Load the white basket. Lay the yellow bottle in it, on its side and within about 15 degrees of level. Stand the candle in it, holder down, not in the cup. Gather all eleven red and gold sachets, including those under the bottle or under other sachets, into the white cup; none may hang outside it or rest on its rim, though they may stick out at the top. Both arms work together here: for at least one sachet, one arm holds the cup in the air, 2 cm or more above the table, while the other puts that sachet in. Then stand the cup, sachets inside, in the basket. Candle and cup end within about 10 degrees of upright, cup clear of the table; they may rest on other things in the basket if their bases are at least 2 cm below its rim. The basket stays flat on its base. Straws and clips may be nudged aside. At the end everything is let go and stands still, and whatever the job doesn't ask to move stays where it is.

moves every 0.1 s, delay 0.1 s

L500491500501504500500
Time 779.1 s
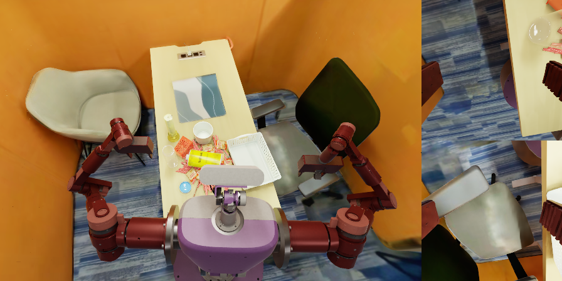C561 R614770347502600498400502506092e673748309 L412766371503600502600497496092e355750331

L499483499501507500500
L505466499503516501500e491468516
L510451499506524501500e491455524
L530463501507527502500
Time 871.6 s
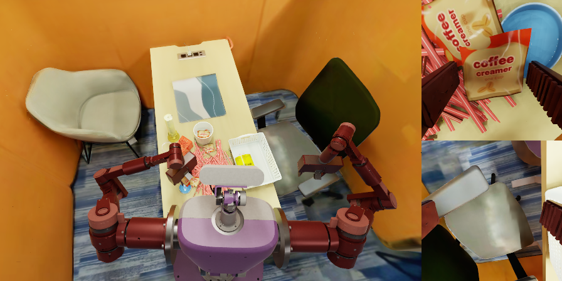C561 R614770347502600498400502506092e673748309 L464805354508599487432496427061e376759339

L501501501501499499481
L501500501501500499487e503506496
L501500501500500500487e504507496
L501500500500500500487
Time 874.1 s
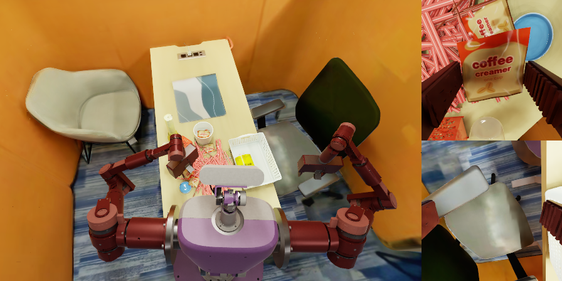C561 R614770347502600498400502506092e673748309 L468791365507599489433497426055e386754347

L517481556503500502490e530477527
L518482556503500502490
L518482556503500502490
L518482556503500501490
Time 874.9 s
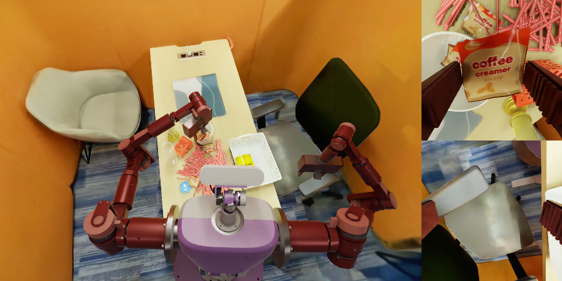C561 R614770347502600498400502506092e673748309 L483778411502600497433499426055e410732364

L509508526
L503515507502500501490
L501510501
L500503500
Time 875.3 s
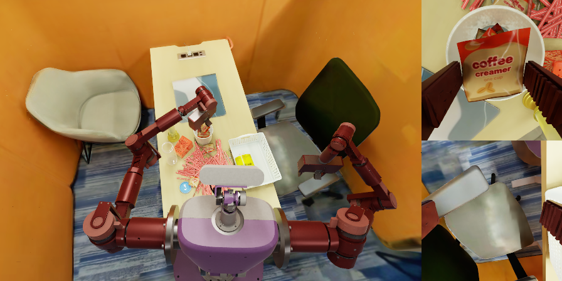C561 R614770347502600498400502506092e673748309 L487780421500600501433501426055e418728366

hold
hold
L499506500
L499511500
R491500504500503502460 L498520500
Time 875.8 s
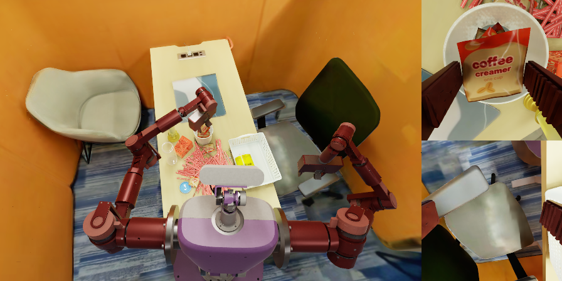C561 R614770347502600498400502506092e672748310 L486783421500600501433501426055e417729365

R483501507500505503460 L498528500
R465502515501510506466 L498523499
R449502521501516509480 L498515499
R442502524500517511493 L499508500499500500514
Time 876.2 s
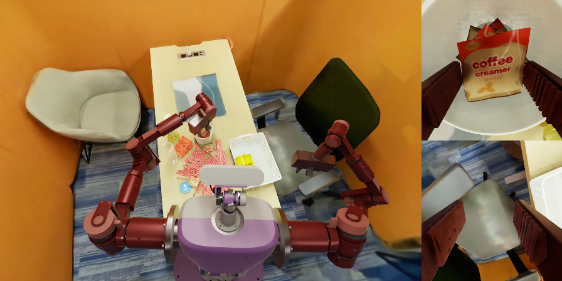C561 R603771352495600499402495520041e667751315 L486791421500600501433501426055e417733364

R439502525500517511500 L500502500499500500507
R439502525499517511500 L500491500
R439502525498517511500 L500483500
R439502525497517511500e452520516 L500466499500507500500
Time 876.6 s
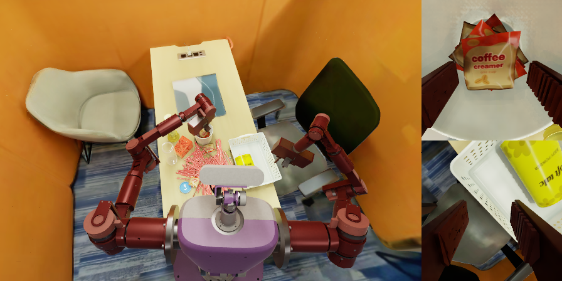C561 R578772364478598503414480547037e651757326 L485792420500600500433500426062e416733364

R439502524497516512500e448523512 L500450499501513500500
R437502524496516512500 L497470476501518500508
R438502524495517512500 L493494452500523500508
R439502524494517512500 L490511443499522500500
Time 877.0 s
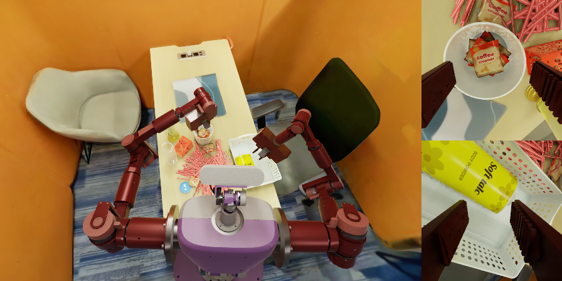C561 R552773376463593506434469569037e632764332 L485777413500600502417501444069e412729366

R439502524493516512500e448516500 L491517443500520500500
R439502524493515512500e445515498 L491519442500520501500
R438502523492515513500 L491519442500520501500
R439501524491515513500 L491519442500520500500
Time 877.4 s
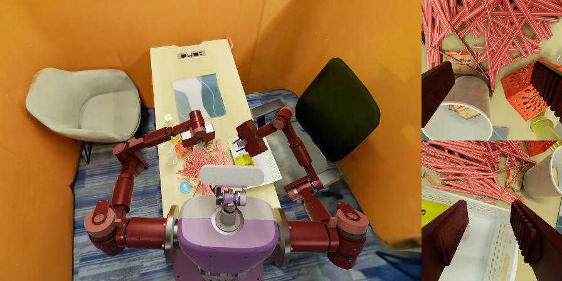C561 R523774390446584509464467587037e610769333 L480784385500600502403501477070e399741360

R439501524491515512500 L491518442499521500500
R439501524490514512500 L491518442499521500500
R439502524490513513500 L491518442500520500500
R441502523490512512500 L492522452500518500500
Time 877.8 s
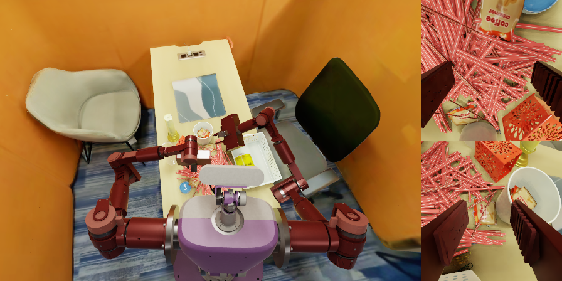C561 R500775400434574511487475596037e595770333 L476791363501600501400501505070e392748354

R444502522489512511500 L494526462500517500500
R465507513492509509500 L497524480500509500500
R484514504495505506500e502504496 L499520495e499516487
R495510501497502503500e508502500 L500510500e502512492
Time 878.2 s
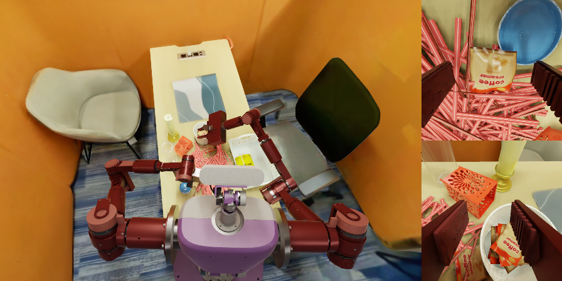C561 R481778409424564513507488599037e584769333 L474802350501600501403500524070e388755348

R500503501 L500503499
hold
hold
hold
L497500503500502500490
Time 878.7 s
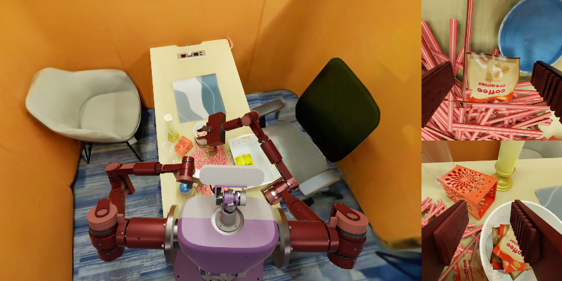C561 R480779409424564513507488599037e586769333 L473803349500600500403500523070e387757346

L494500506500504500490
L493500507500503500500
L493501507500503500500
L496501504e498505495
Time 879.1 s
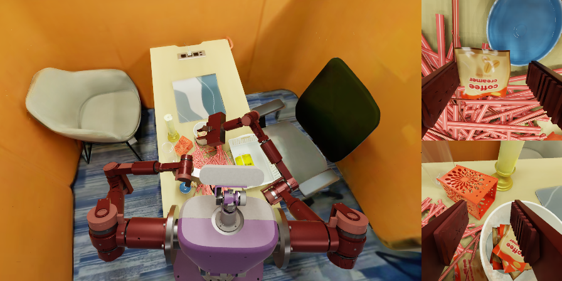C561 R480779409424564513507488599037e586769333 L471803351500600500404500529061e386756346

Le501506495
hold
hold
hold
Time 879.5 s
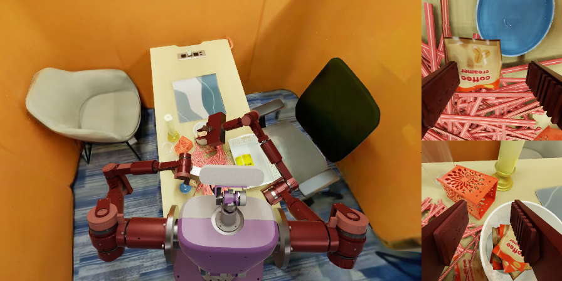C561 R480779409424564513507488599037e586769333 L470803353501600501404500529060e385757345

L500501500
L500502500
L500502500
L500502500e503509494
L500502500e503511492
L500502499
L500502500
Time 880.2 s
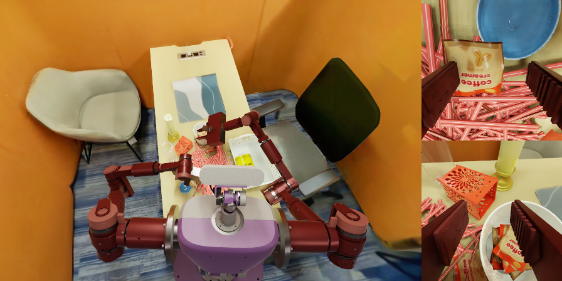C561 R480779409424564513507488599037e586769333 L470804353501600501404500529060e386759343

L500502500
L500502500
Le503508494
L500502500e504510493
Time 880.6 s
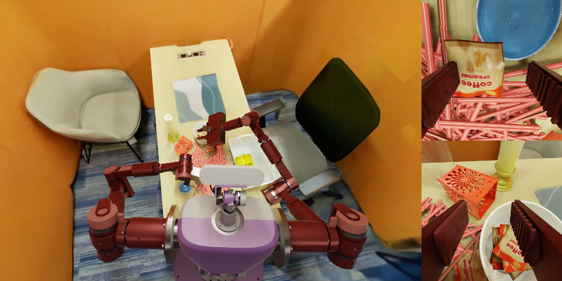C561 R480779409424564513507488599037e586769333 L470805353501600501404500529060e386760343

L500500500
L500500500
hold
hold
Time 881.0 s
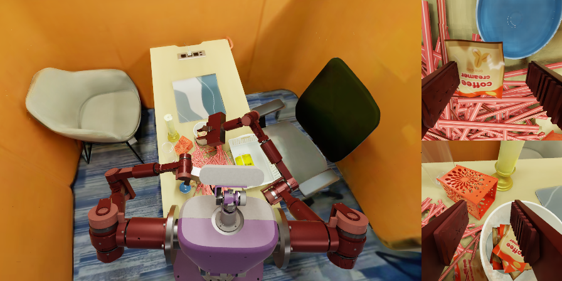C561 R480779409424564513507488599037e586769333 L470805353501600501404500529060e386762341

L497500501
L495500501
L494500501
L493500501
L493501501e497507492
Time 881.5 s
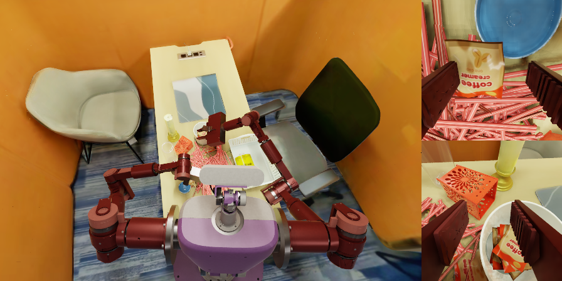C561 R480779409424564513507488599037e586769333 L469805354501600501404501529060e385762340

L493501501e499508491
L496501500
L499500500
hold
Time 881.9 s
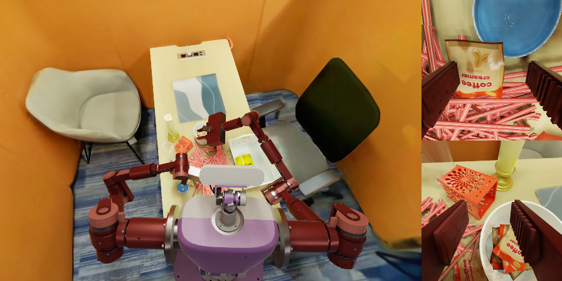C561 R480779409424564513507488599037e586769333 L467805354501600501404501529060e384764338

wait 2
L502495498
L504490497
L507494495
L510500492
L507501494e509508497
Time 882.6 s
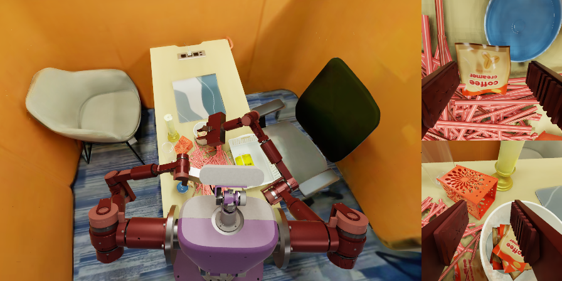C561 R480779409424564513507488599037e586769333 L469803352501600501404501529060e386764339

L502500498e505506496
hold
hold
hold
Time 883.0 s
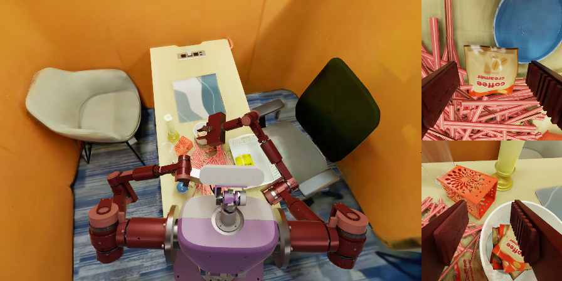C561 R480779409424564513507488599037e586769333 L469803351500600501404500529060e388766338

L500501501
L500501502
L500501501
L500502501500500501500
L499502501e506505498
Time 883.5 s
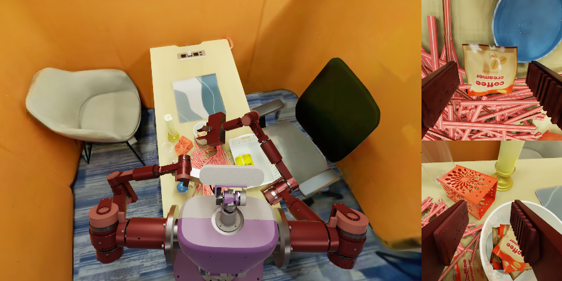C561 R480779409424564513507488599037e586769333 L469803352500600501404500529060e388766338

L500501501e505506496
L500502500
L500502500
L500502500
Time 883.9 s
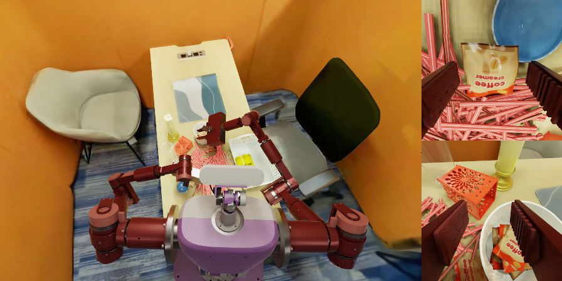C561 R480779409424564513507488599037e586769333 L469804352500600501404499529060e389767337

L500503500
L500503500
L500502500
L500502501e504505496
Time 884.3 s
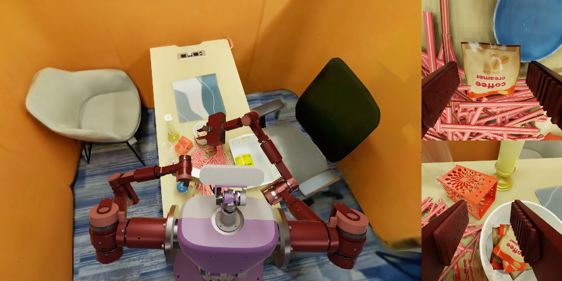C561 R480779409424564513507488599037e586769333 L469804352500600501404500529060e389768337

L500503501e505506496
L500502499
L500500500
hold
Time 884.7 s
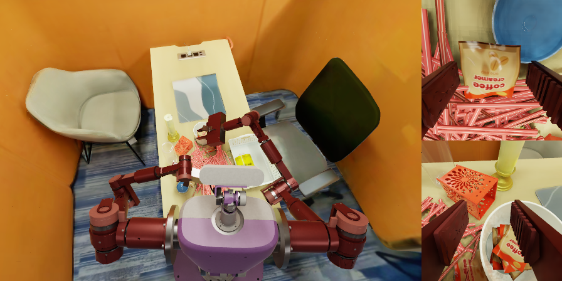C561 R480779409424564513507488599037e586769333 L469805352500600501404500529060e390769335

L500499500
L500498500
hold
L501500499500500500477
L502501499500500500477
L502500500500500500489
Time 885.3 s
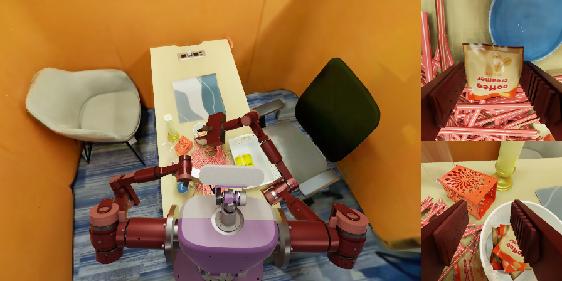C561 R480779409424564513507488599037e586769333 L469805352499600501404499529048e390769335

L501500500500500500489
L500500500500500500489
hold
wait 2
L500499500497500501490
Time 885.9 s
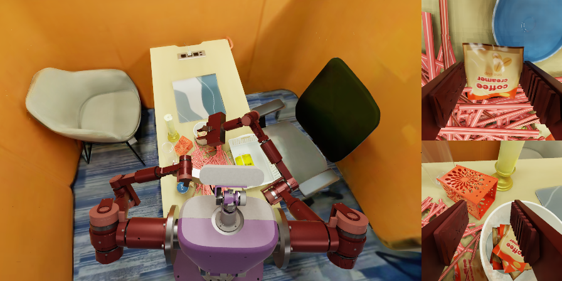C561 R480779409424564513507488599037e586769333 L469805352500600501404499529048e391769336

L500498500494500501490
L499496499489500503490
L497494499484500505490
L498494499487500503495
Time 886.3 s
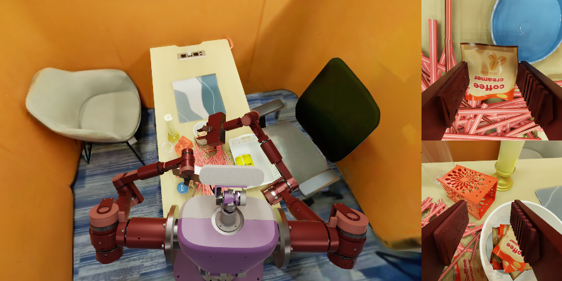C561 R480779409424564513507488599037e586769333 L469804351495599487404499529041e393768338

L498495497491500502500e501488513
L497497493495500501500e494489510
L500500500
L500500500
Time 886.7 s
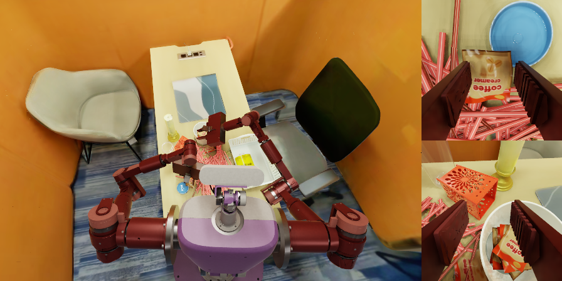C561 R480779409424564513507488599037e586769333 L468802350493597476404500529038e395764342

L499499498
hold
hold
hold
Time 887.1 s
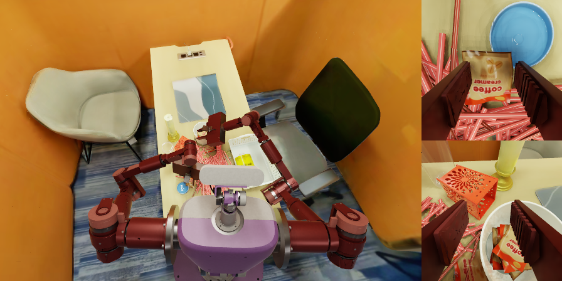C561 R480779409424564513507488599037e586769333 L468802349493597476404500529038e395764342

L502500503505500498521
L503501505510500497521
L503502505511500497500
L504502505511500496500
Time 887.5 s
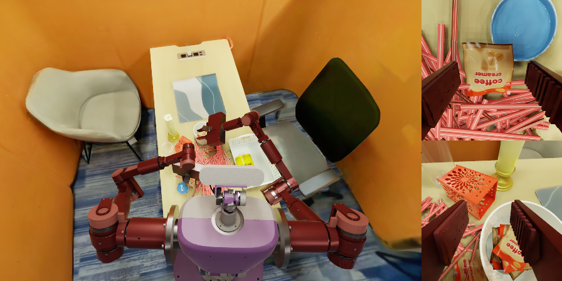C561 R480779409424564513507488599037e586769333 L469802351496599486404500529059e393764341

L502501503507500498500
hold
hold
hold
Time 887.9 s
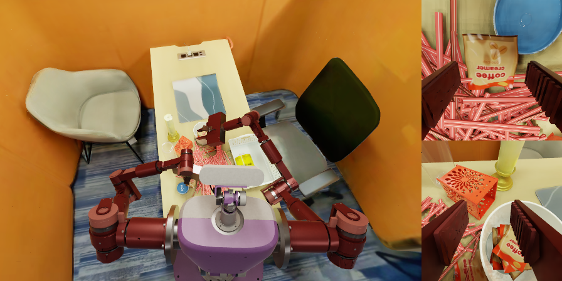C561 R480779409424564513507488599037e586769333 L470803352499600494404500529059e391765340

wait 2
L499501500
L499501499
L499501498
hold
L500502499
L499502499
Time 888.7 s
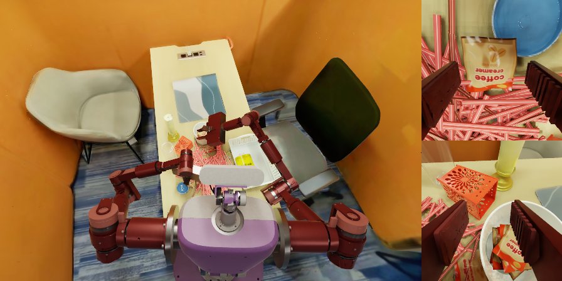C561 R480779409424564513507488599037e586769333 L470803352499600494404500529059e391765340

L499501498
hold
L500502500
L499503500
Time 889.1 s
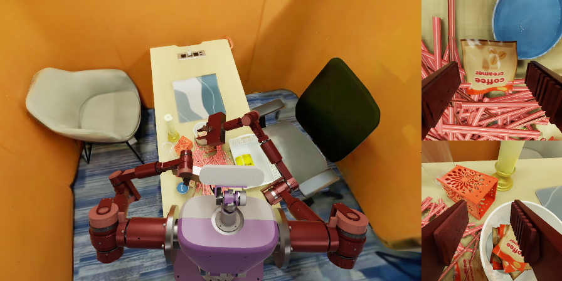C561 R480779409424564513507488599037e586769333 L470803351499600494404500529059e390766339

L499503500
L500503500e502505496
L500502500e503506495
L500502499
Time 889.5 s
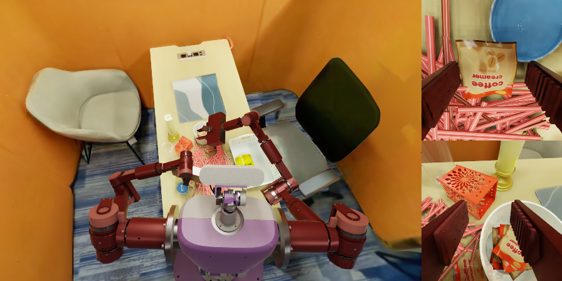C561 R480779409424564513507488599037e586769333 L469805351498600494404500529059e390766338

L500503499
L500503500
L500502500
L500500500
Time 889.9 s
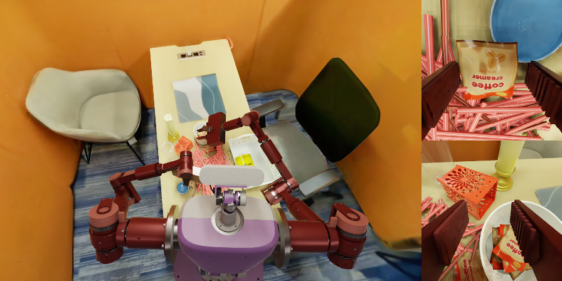C561 R480779409424564513507488599037e586769333 L469805351499600494404500529059e391767338

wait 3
L500501500500500501500
L499501500501500503500
L501501500501500502477
L503501499500500500477
L502500499500500500487
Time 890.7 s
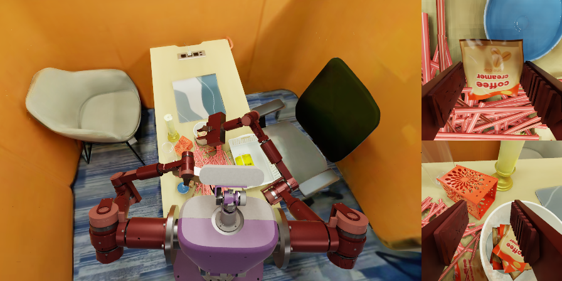C561 R480779409424564513507488599037e586769333 L469805352496600496404497528049e392767338

L502500499500500500487
L501501499500500500487
hold
hold
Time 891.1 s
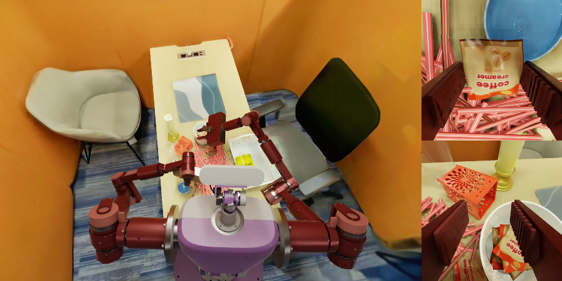C561 R480779409424564513507488599037e586769333 L469805352496600496404497528049e392767338

hold
L501498500498500500490
L501496500496500501490
L499496498494500501490
L497497496493500502490
L496497494495501502490
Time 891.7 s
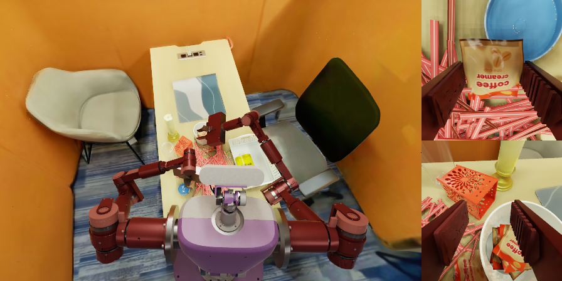C561 R480779409424564513507488599037e586769333 L469805350494599488404498528049e394767339

L497497493497501501490e496495504
L497496494e494493505
L497495495499500500490
L499492497
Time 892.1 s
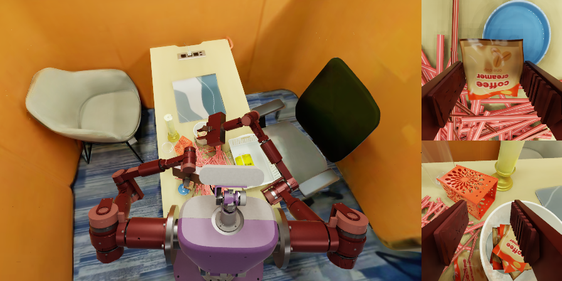C561 R480779409424564513507488599037e586769333 L468803347493598483404498530049e394765341

L500489499
L500490500e497490509
L500493500e495489509
L499497501
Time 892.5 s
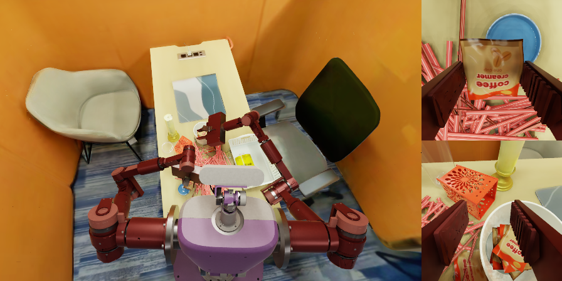C561 R480779409424564513507488599037e586769333 L468799346493598483404498529049e394763343

hold
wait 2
R500505500
R500511500
R500518499
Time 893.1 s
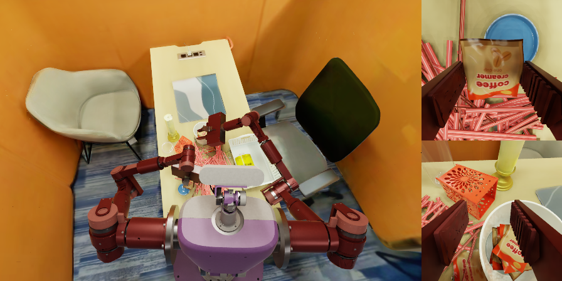C561 R480781409424564513507488599037e586770332 L468799347493598483404498529049e393762344

R500523500e510505497
R500519500e512502500 Le496493504
R501513500 Le495492505
R501506500500500500463
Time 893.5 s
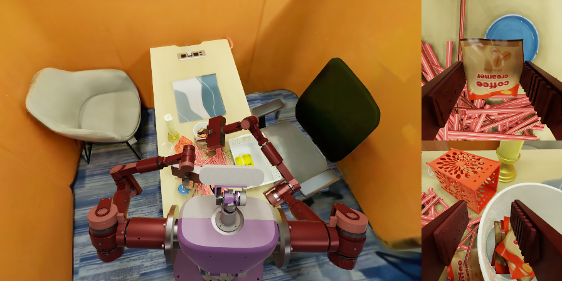C561 R481788409424564513507488599037e588771331 L468799347493598483404498529049e392761345

R500502500500500500463
R500500500500500500487
R500500500500500500494e507497504
R500500500500500500494e508497505 L500492500
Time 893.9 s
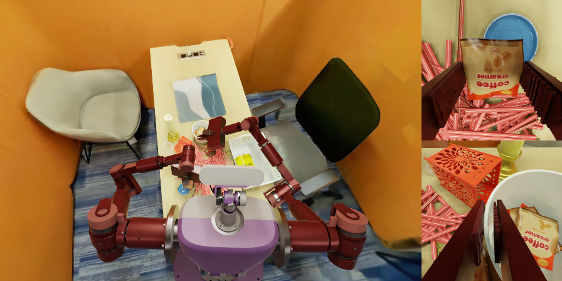C561 R480789408424564512507488599006e589771331 L468799347493598483404498529049e392760346

R501501500500500500494 L500485500
R500495500 L501470501501490500490
R500488500 L502456502503481499490e500478517
R503480500 L515461519503477498490e505472523
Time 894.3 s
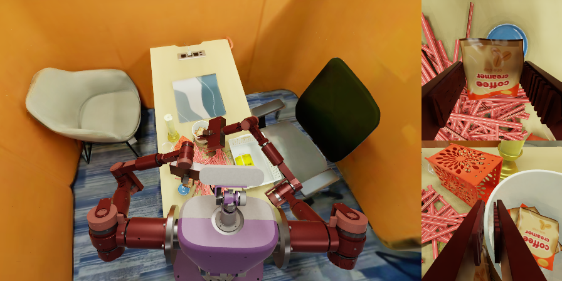C561 R481789408424564512507489599006e591771332 L468789347494598483402497518049e394757348

R507474501 L527470536503474498490
R521482503500499500494e519494510 L533479543503475498490
R533493504e527498506 L536486546502476498490
R538497505500498500494 L536488547501476498490e523478516
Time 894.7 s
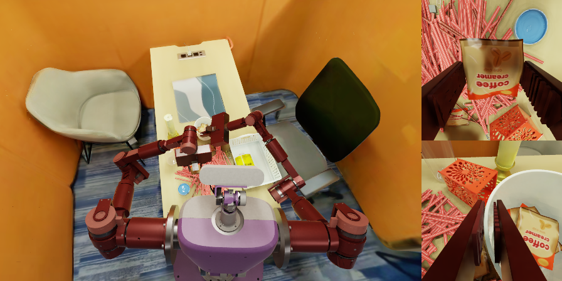C561 R487780409424564512506489599006e595769335 L479778362502599486402500479049e401747356

R538496505 L536488547501476498490e523477515
R537496505500499500494 L536488548501476497490
R537496505 L536488547500476497490
R537496505500498500494 L536488547499476497490
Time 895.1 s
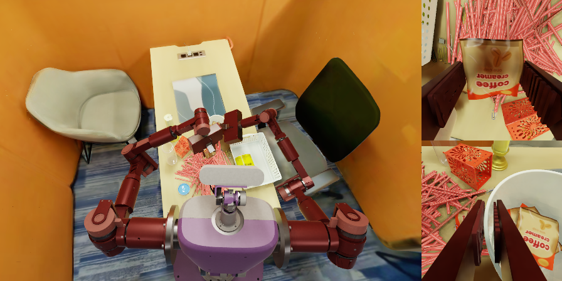C561 R504778411424564510504488599006e605769334 L496774382511599490417503444049e412739362

R537496504e514501498 L536488547499476497490
R537496504e512502498 L536488546498476497490
R536496504500498500494 L537488546498477496490
R527496504 L537487547498477496490
